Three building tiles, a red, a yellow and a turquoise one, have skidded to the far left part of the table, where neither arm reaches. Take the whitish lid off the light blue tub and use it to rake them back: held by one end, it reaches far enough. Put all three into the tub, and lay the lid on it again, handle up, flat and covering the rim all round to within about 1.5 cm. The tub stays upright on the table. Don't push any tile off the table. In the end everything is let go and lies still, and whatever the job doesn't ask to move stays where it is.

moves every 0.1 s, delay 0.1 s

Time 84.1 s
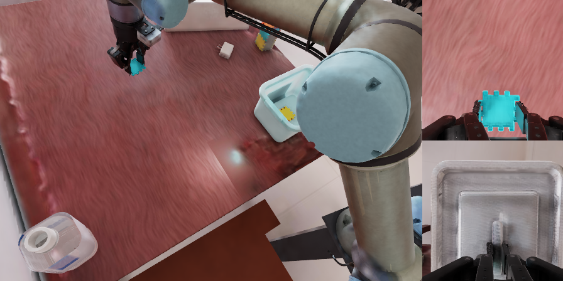C561 R655605418501600502559501419013 L473647385500600499441500419047

L623456535501508501490
L630460524501509501490
L633466511501509500490
L631472497500509500490
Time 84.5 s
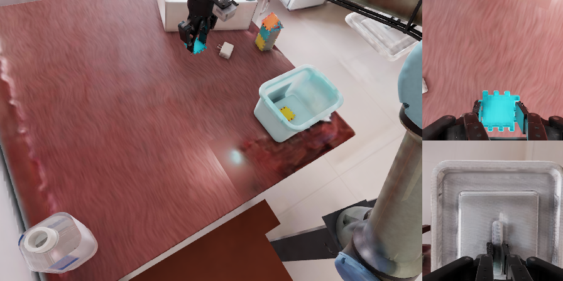C561 R655605418501600502559501419013 L523631398500600500432500427047

L625479483500509500490
L616486472501509501490
L604493464501509500490
L591500460501508500490
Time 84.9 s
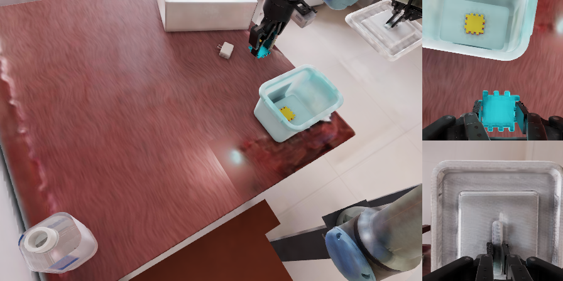C561 R655605418501600502559501419013 L566626390500600500424500435047

L576505458500507500490
L562507460501506500490
L547508465500505500490
L534507473501503500490
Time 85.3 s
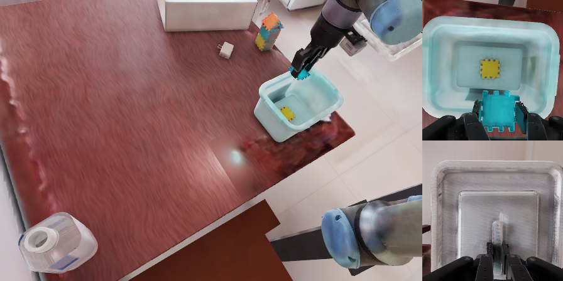C561 R655605418501600502559501419013 L590628376500600500419500441047

L520505483
L508502492
L502500498
hold
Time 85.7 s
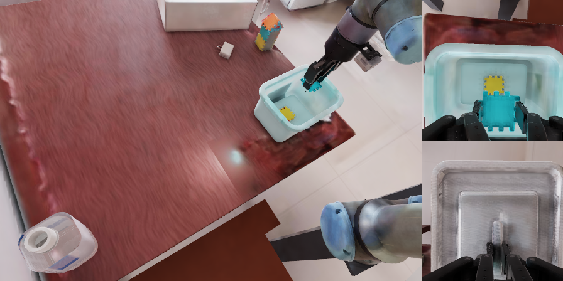C561 R655605418501600502559501419013 L595630371500600500419500442047

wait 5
L500506502
L499521505
L499542507
L499559507
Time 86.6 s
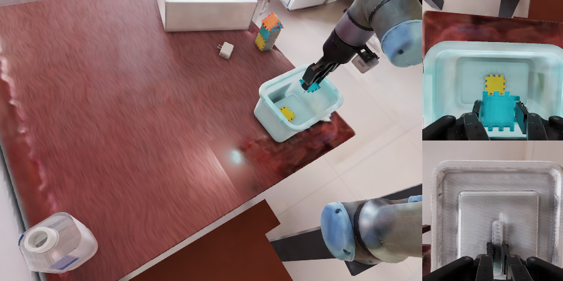C561 R655605418501600502559501419013 L595636373500600501419500442047

L500569503
L500570499
L500565494
L500552492
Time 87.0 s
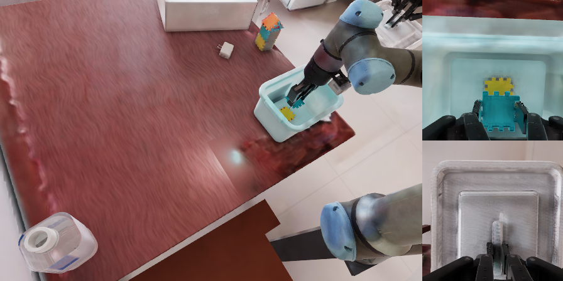C561 R655605418501600502559501419013 L595657373500600501419500442047

L500534493
L500515496
L500504499
hold
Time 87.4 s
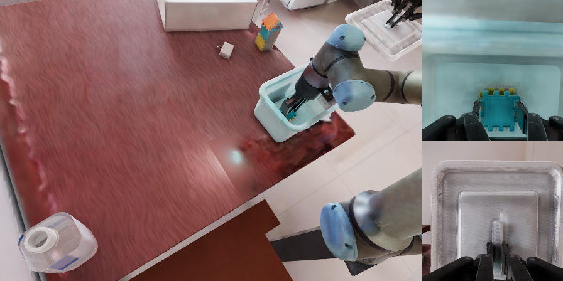C561 R655605418501600502559501419013 L595668372500600501419500442047

hold
hold
L500501499499501500518
L500500499499501500518
L500496500500501500518
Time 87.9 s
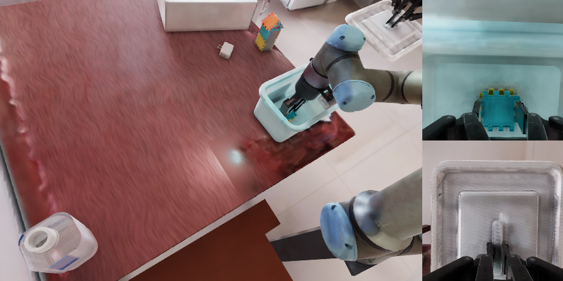C561 R655605418501600502559501419013 L595668371500600500418500443053

L500492501500500500512
L500472501
L500454501
L500439501
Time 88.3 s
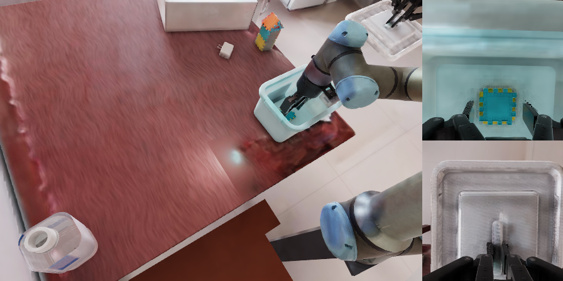C561 R655605418501600502559501419013 L595660371500600499418500443065

L500438501
L498438500
L497438500
L485443494
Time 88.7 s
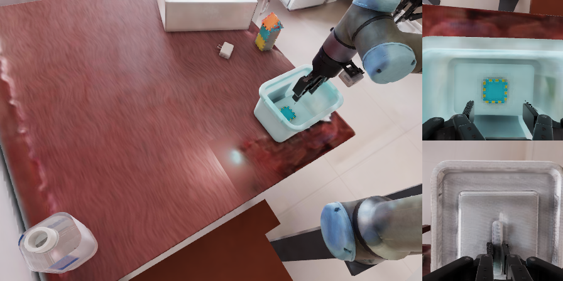C561 R655605418501600502559501419013 L595639371500600499418500442065

L475446490
L463453484
L461455484
L458458482
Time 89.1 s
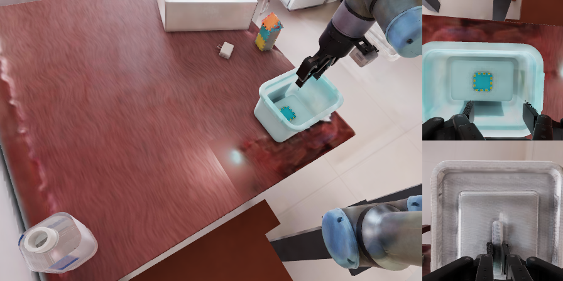C561 R655605418501600502559501419013 L586623367500600499418500442065

L458458483
L458458482
L458458482
L458459482
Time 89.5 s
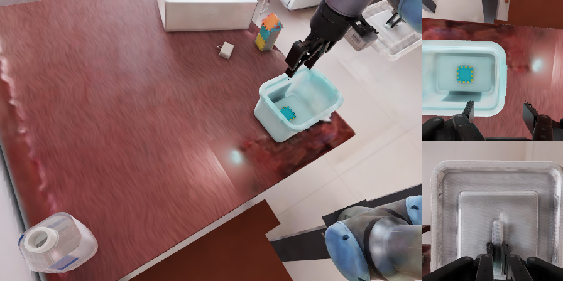C561 R655605418501600502559501419013 L571608361500600500418500442065

L458460482
L459461483
L460461483
L475476490
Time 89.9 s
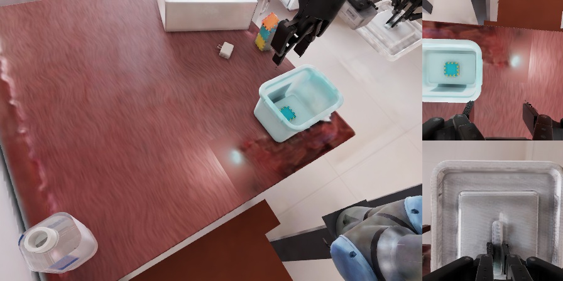C561 R655605418501600502559501419013 L554592354500600500418500442065

L489489495
hold
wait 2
R485505495
R448518478
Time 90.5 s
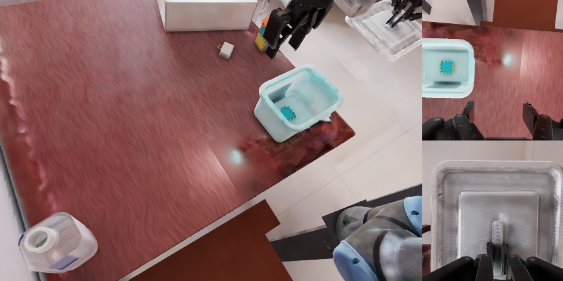C561 R655605418501600502559501419013 L552589353500600500418500442065

R400538450
R367557418
R408543438
R415547426
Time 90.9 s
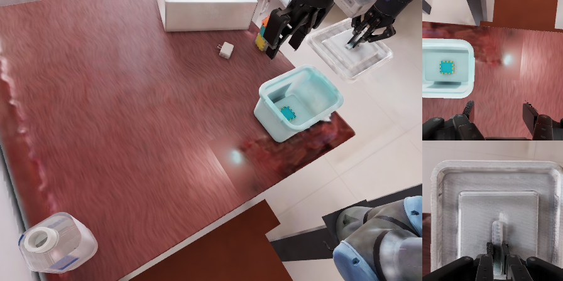C561 R617621395501600502559501419013 L552589353500600500418500443065

R427546423500501500490
R434541429
R466525458
R489508486
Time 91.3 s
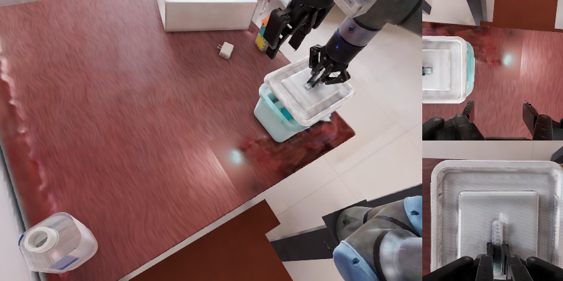C561 R598632375501600502558501419013 L552589353500600500418500443065

R491507489
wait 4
R500501500
R500502500501500500490
R500503499
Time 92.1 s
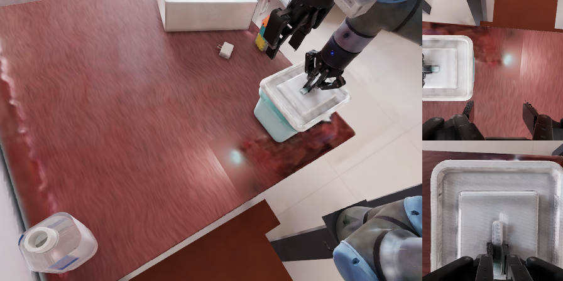C561 R596634372500600502558502419013 L552589353500600500418500443065

R501504499
R500503498
R500502499501501500490
R500501499
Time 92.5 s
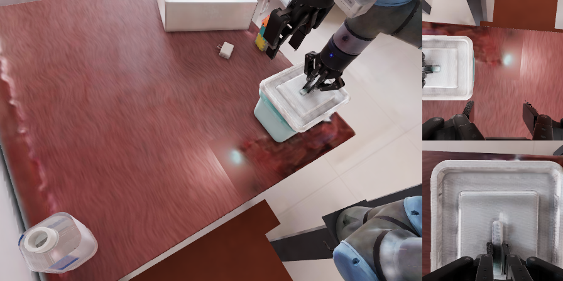C561 R596635372501600503558502419013 L552589353500600500418500443065

R500502499
R500503499
R499502499
R500502499
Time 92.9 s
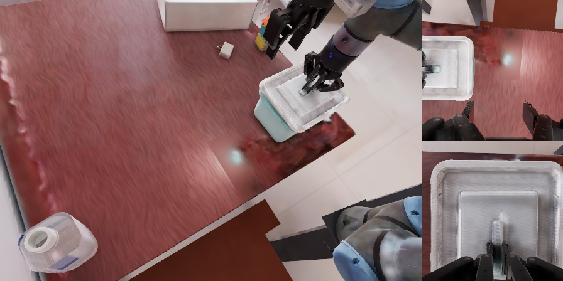C561 R596636372500600504557503418013 L552589353500600500418500443065

R500502499
R500503499
R500502499
R500503499
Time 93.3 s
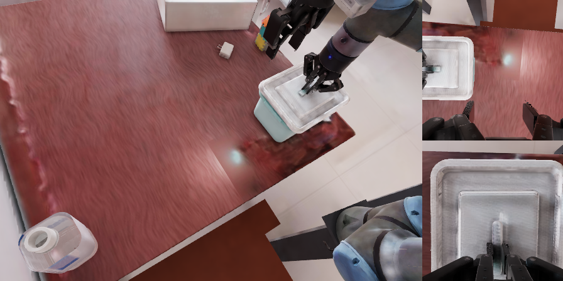C561 R596637372500600504557503418013 L552589353500600500418500443065

R500500500
hold
hold
hold
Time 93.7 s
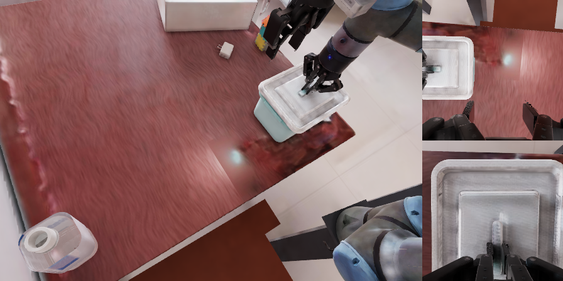C561 R596637372501600504557503418013 L552589353500600500418500443065

hold
R500500500500500500537
R500500500500500500537
R500500500500500500537
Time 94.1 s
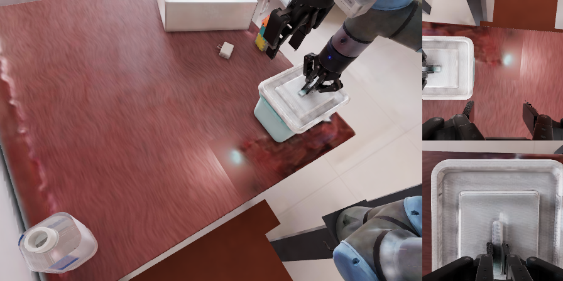C561 R596637372501600504557503418024 L552589353500600500418500443065

R500499500500500500526
R500495500500500500515
R500490500
R504473499
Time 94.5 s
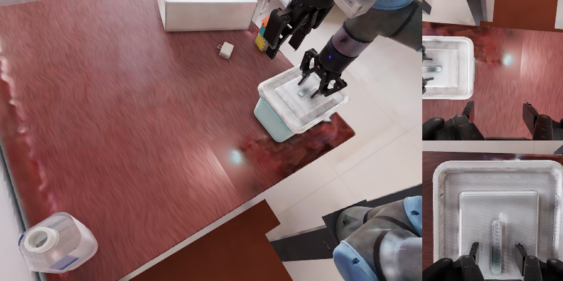C561 R596636372501600504557503418050 L552589353500600500418500443065

R508458498
R523454494
R534461491
R543467489
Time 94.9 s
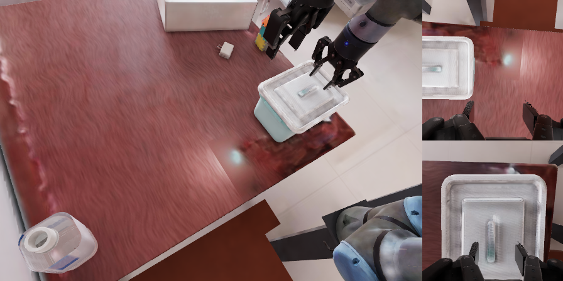C561 R603622370501600504557503418051 L552589353500600500418500443065

R541468490
R526480494
R511490497
hold
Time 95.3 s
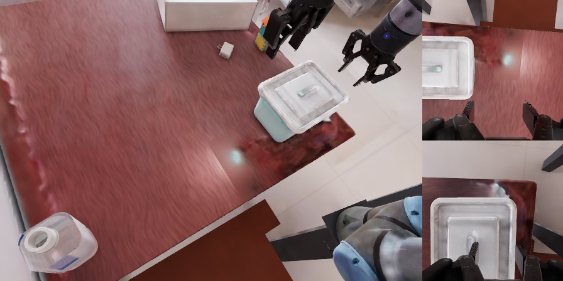C561 R613614368501600504557503418051 L552589353500600500418500443065

hold
hold
hold
hold
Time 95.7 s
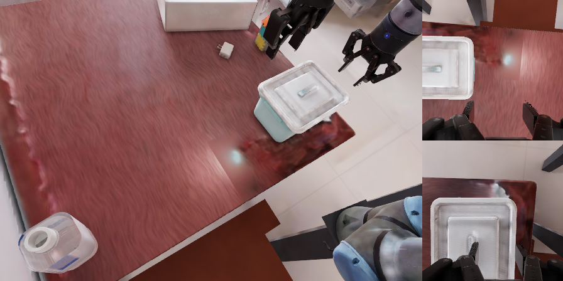C561 R613614368501600504557503418051 L552589353500600500418500443065

hold
hold
hold
hold
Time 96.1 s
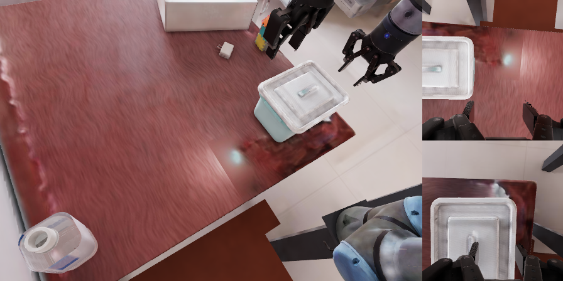C561 R613614368501600504557503418051 L552589353500600500418500443065

hold
hold
hold
hold
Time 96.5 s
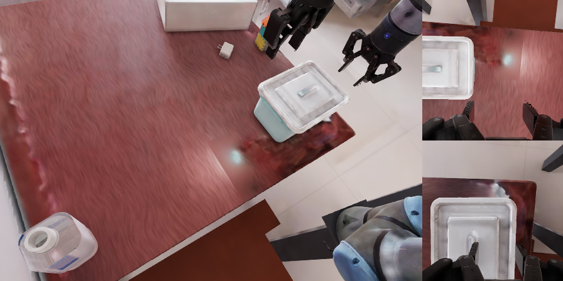C561 R613614368501600504557503418051 L552589353500600500418500443065

done
